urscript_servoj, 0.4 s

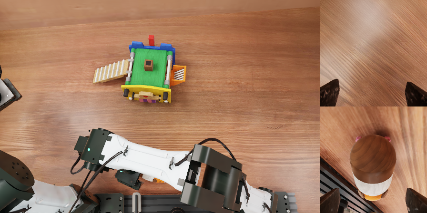R joints 72 128 103 -86 -2 5, 100 81 68, -14 -31 -94, 91 -41 0, 68. L joints 39 101 82 -57 1 0, 293 485 152, 20 16 -97, 64 -77 0, 72. Camera 50 10 786, 33 3 -94, -1 -100 -4
servoj([1.2611, 2.2375, 1.7892, -1.4981, -0.0407, 0.0942]) # right
rq_move(64) # right
servoj([0.6783, 1.7694, 1.4322, -1.0003, 0.0098, -0.0045]) # left
rq_move(54) # left

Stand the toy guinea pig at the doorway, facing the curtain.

servoj([1.2558, 2.2756, 1.7639, -1.4339, -0.0423, 0.0881]) # right
rq_move(65) # right
